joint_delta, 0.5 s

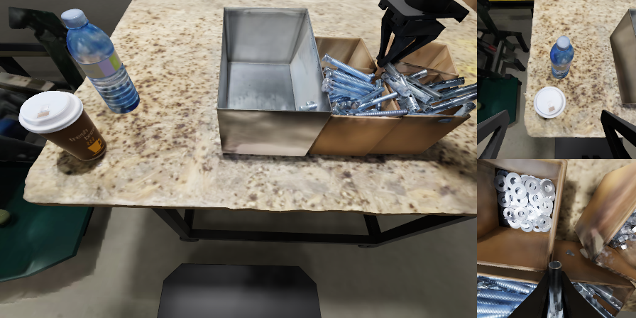R joints -110 43 116 -97 -115 -40 73, 580 -244 128, 0 0 -100, 15 -99 0, 12. L joints 114 -74 -83 147 83 73 -86, 421 302 273, 65 0 -76, 1 -100 0, 99. Torso joints 100. Base. Camera 219 24 358, 52 -1 -85, 2 -100 2

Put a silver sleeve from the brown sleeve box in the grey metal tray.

R443479485500483472556488 B500500499
